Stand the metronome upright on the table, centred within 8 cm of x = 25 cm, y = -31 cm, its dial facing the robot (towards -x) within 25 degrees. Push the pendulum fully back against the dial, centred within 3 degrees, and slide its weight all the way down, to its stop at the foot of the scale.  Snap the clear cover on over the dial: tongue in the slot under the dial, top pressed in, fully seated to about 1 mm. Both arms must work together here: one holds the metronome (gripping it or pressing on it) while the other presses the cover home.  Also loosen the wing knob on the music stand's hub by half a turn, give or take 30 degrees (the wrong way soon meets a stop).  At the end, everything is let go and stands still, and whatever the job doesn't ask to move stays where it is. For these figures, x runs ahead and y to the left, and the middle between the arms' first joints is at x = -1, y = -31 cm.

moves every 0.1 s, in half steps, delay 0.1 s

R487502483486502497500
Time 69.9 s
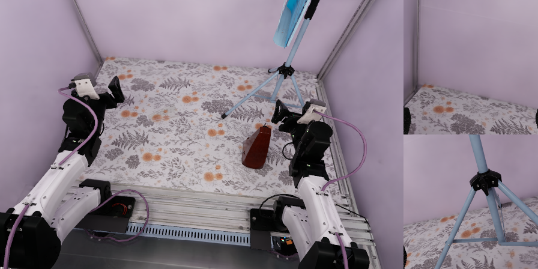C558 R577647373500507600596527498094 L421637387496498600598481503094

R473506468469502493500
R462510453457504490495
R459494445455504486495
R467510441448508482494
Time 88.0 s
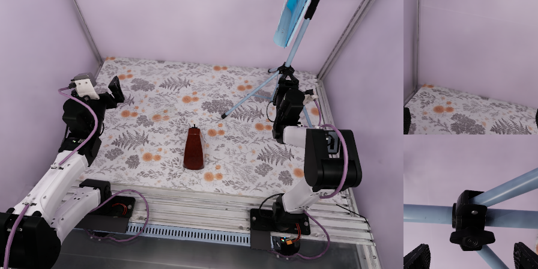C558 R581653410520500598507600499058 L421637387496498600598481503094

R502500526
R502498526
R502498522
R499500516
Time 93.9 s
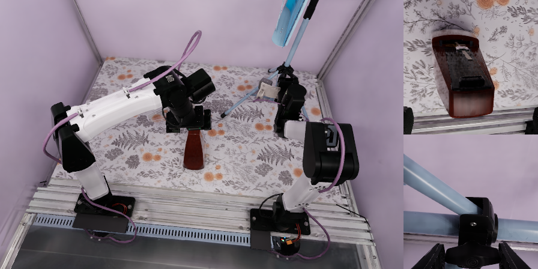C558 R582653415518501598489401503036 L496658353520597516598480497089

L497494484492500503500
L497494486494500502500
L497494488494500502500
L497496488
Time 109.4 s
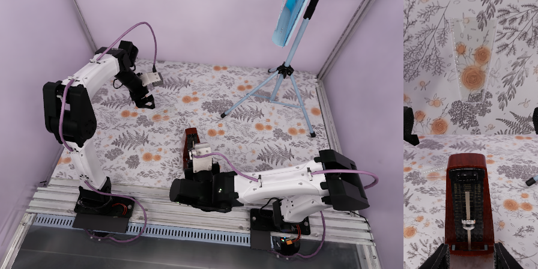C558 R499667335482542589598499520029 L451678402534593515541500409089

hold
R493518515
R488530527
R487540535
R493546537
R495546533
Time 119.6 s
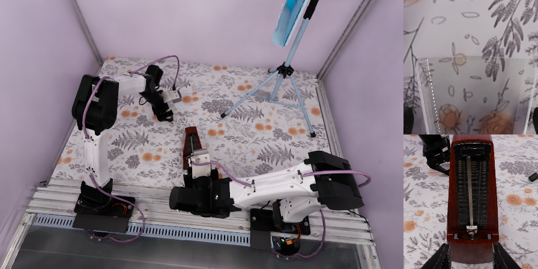C558 R498671333482540590598498520027 L466708408533593515540500408089

hold
R500504500
R502506500
R502506500
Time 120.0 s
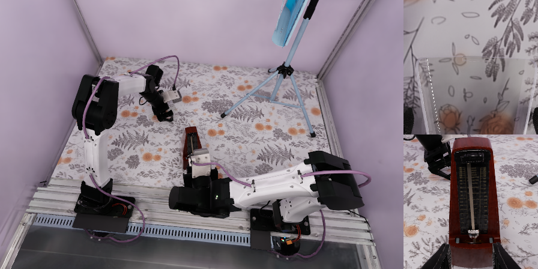C558 R498670333482539590598500520027 L466708408533593515540500408089

R504506500
R504508500
R504508500
R504508500
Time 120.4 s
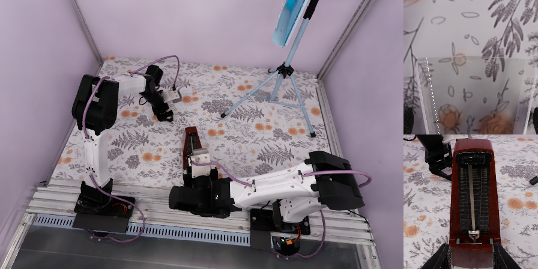C558 R498670333481538590598500520027 L466708408533593515540500408089

R504508500
R502508500
R502506498
R500504498
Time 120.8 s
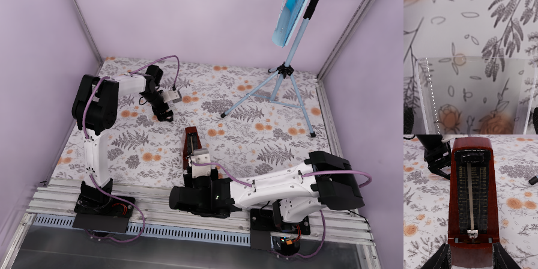C558 R498670333482538590598499520027 L466708408533593515540500408089

R500504498
R500504500 L500498500500500498495
R500504500 L500498500500500498495
R500504500 L500498500500500498490
R500504498 L500498502500500498490
R500504498 L500498502500500498490
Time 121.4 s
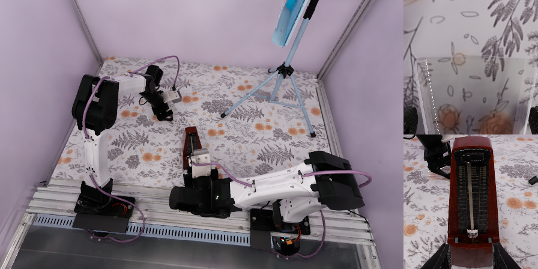C558 R498671333481539590598499520027 L466708408533593515540500408081

L500498502500500498490
L500498502500500498490
L500498502500500498490
L502498500500500498490
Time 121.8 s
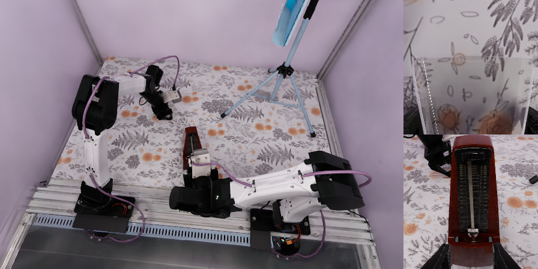C558 R498671333481539590598499521027 L466708408533593515540500408070

L502498500500502498495
L504498500500502498495
R521486516496488494519 L504468502500500500495
R543468533493474491519 L504438502500500500505
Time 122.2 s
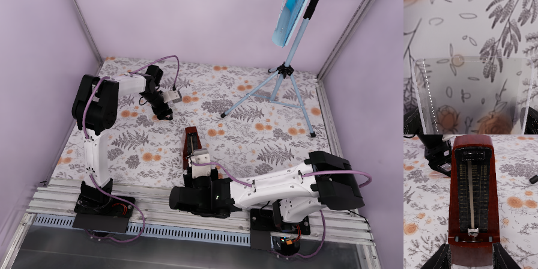C558 R498671333481539590598498521030 L466708408534593514539499408070

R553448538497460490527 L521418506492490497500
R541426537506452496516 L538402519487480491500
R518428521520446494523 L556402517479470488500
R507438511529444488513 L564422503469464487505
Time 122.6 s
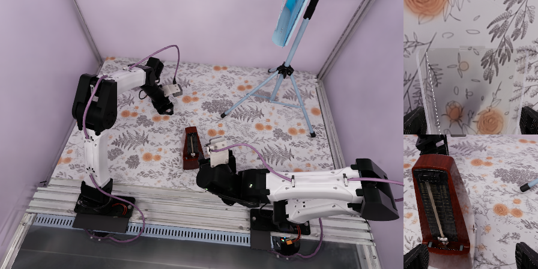C558 R510665339472542586595497532063 L468698411535593513543497410067

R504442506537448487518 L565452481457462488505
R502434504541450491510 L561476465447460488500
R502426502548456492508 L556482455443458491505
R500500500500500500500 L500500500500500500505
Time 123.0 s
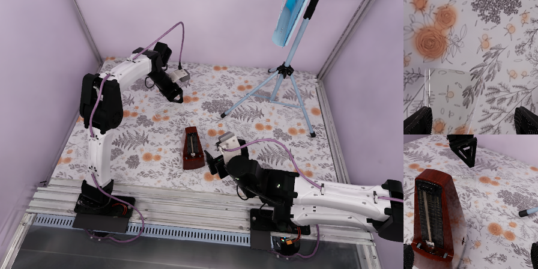C558 R516659341456533584586486550083 L479686412541591508556482419061

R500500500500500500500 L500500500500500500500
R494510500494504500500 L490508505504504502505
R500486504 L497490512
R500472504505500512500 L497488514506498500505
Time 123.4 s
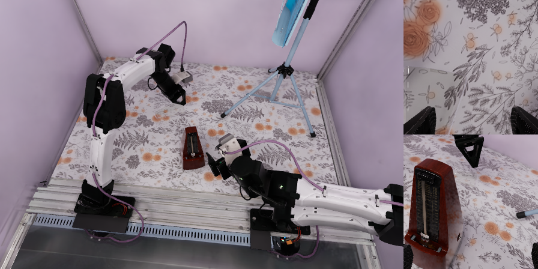C558 R517661341456534583583482552084 L481688409542591504557477421055

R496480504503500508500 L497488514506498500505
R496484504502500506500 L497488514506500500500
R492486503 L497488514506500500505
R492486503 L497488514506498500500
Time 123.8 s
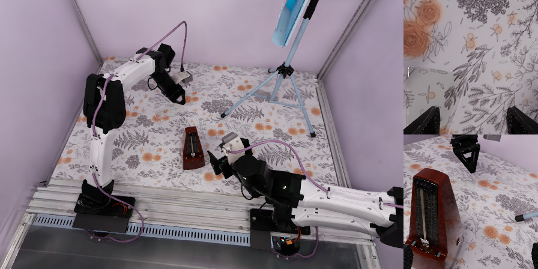C558 R517659341455532583584484551084 L481687409542591504557477421049

R492486503 L497490512504498502505
R494484502 L495496508502500502505
R494484500502500506500 L497498506
R494486500 L494504500500500502505
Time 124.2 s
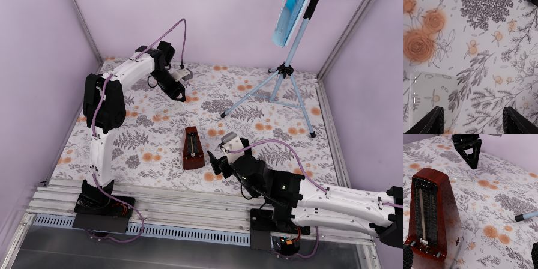C558 R517659341456532584584484551084 L481685411543590506557478421043

R496488500 L494510495
R496490500 L496512494498500504505
R498490500 L496512494498500504505
R498492500 L496512494
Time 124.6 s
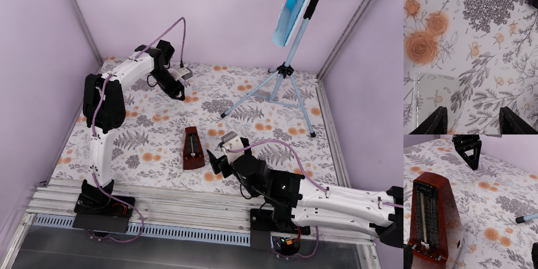C558 R517659341455531584585485551084 L481685411543590507557479421037

R500494500 L498510494498500502505
L498510494
L500506496498500500505
L502500500500500500505
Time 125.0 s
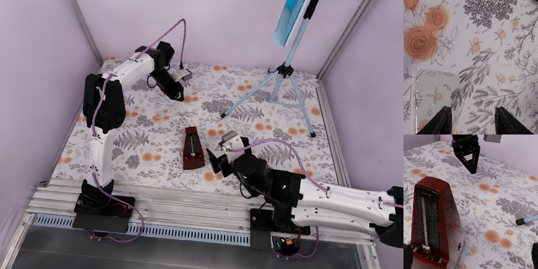C558 R517657341455530584585485551084 L480686411542591506558479421031

L502496502
L502496502502500500505
L502496502
L502496502502500500505
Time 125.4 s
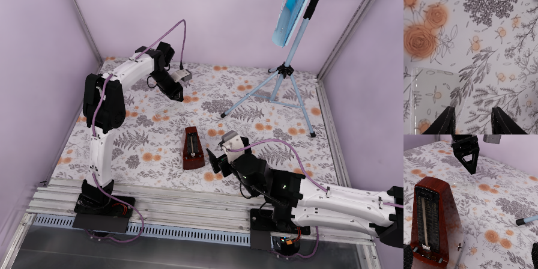C558 R517657341455530584585485551084 L480686410542591506558479421025

L502496502502500500505
L502496502
L502496502502500498505
L504496502
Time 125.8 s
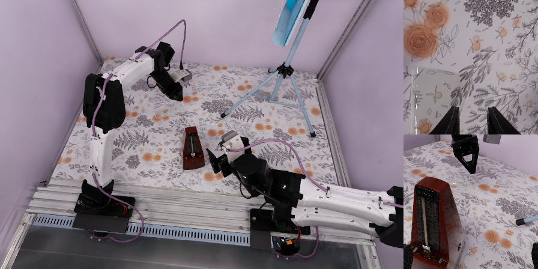C558 R517657341455530584585485551084 L480686411541591506558479421020

L502496500500502498505
L502498498500502500505
hold
L502498498500500500505
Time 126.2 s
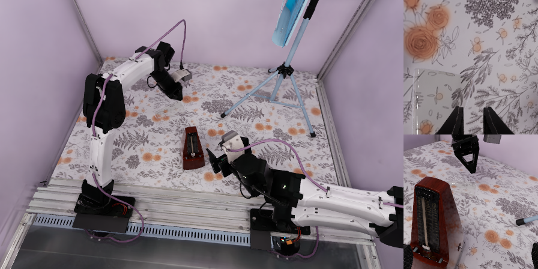C558 R517657341455530584585485551084 L480686411542591507558479421013

hold
L500498500500500500505
L500498500500500500505
hold
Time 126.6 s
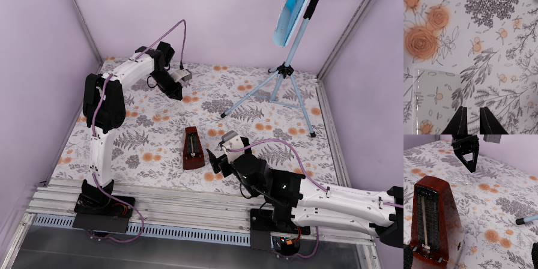C558 R517658341455531584585485551084 L480686411542591507558479421008

L500498498500500500505
hold
L500498500500500500505
L500498500500500500505
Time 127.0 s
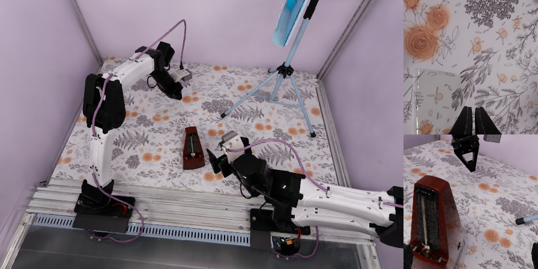C558 R517658341455531584585485551084 L480686411542591507558479421002

hold
L500498500500500500505
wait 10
L500500500
hold
hold
hold
hold
hold
hold
L484514501508508505540
L466528501515516509540
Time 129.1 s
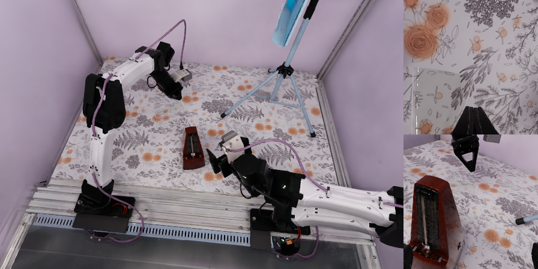C558 R517658341455531584585485551084 L480686411541591506558479421005

L450540502521522514540
L441546509525526516540
L443552519529524516540
L452556524529524516530
